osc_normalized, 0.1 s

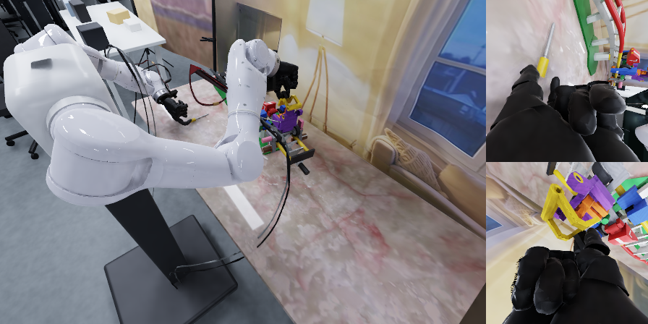R 596 -37 305, 4 11 -99, -97 24 -2, 9, tips -8 -140 175, -8 -162 177, -18 -134 104, -4 -136 98, 14 -135 95. L 376 391 32, 45 0 -89, 0 -100 0, 30, tips 8 133 195, 9 174 183, 1 131 108, 14 131 99, 30 132 94. Camera 39 -550 773, 39 54 -75, 81 -59 0

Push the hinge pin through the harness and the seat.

[0.000, 0.000, 0.000, 0.000, 0.000, 0.000, 1.00, 0.000, 0.000, 0.000, 0.000, 0.000, 0.000, 0.000, 0.000, 0.000, 0.000, 0.000, 0.000, 0.000, 0.000, 0.000, 0.003, 0.002, -0.006, -0.002, -0.002, 0.003, 0.33, 0.000, 0.000, 0.000, 0.000, 0.000, 0.000, 0.000, 0.000, 0.000, 0.000, 0.000, 0.000, 0.000, 0.000, 0.000]
